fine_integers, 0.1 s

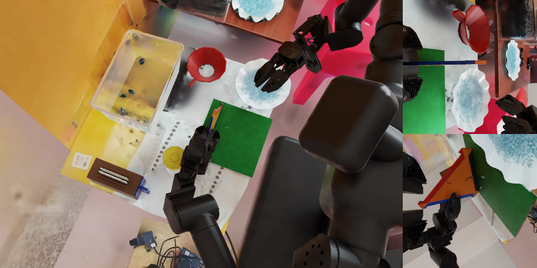R 244 -269 147, 45 86 -23, -70 50 51, 21. L 357 -90 94, -3 -87 -50, -100 4 -1, 4. Camera 252 300 1317, 10 -29 -95, -95 -32 0
24382,-26918,14735,-5186,18938,11329,2113,35716,-8958,9381,15376,-16150,9049,433

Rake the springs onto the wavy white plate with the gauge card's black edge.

21704,-28078,14424,-3167,19210,11715,2182,35720,-8958,9385,15398,-16142,9025,0
